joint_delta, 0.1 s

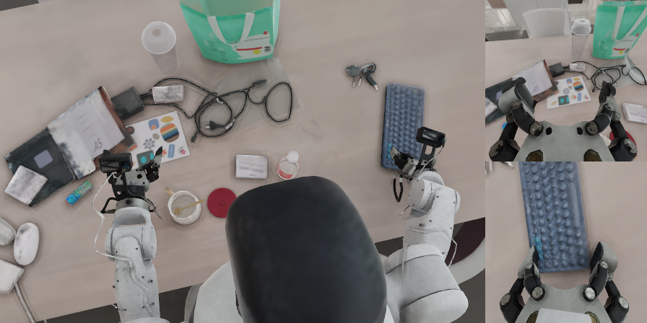R joints -107 -83 125 -106 -63 -1 48, 304 -502 20, 62 -23 -75, -49 -86 -14, 102. L joints 103 -80 -90 -122 78 -3 -25, 456 239 216, 95 -14 -27, -15 -99 1, 120. Camera 101 50 1332, 23 -6 -97, -25 -97 0

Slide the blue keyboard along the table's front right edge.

R505475478484478536504499
